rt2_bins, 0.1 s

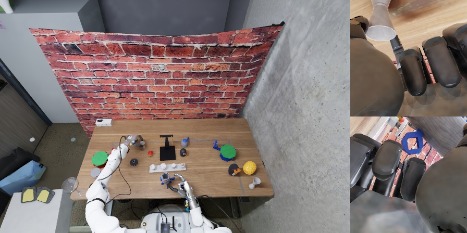R 392 -24 90, 35 92 -17, -93 36 1, 76, tips -77 -121 230, -73 -214 229, -30 -139 134, -6 -137 139, 10 -146 127. L 734 235 65, 8 -33 -94, 97 24 0, 36, tips -60 149 219, -61 196 220, -28 153 120, -7 157 116, 12 162 110. Camera -71 -41 1339, 65 0 -76, -2 -100 -1

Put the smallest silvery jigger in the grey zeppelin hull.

0 128 128 128 128 128 128 44 128 128 128 128 128 128 128 128 128 128 128 128 128 128 128 128 128 129 127 127 128 255 128 128 128 128 128 128 128 128 128 128 128 128 128 128 128
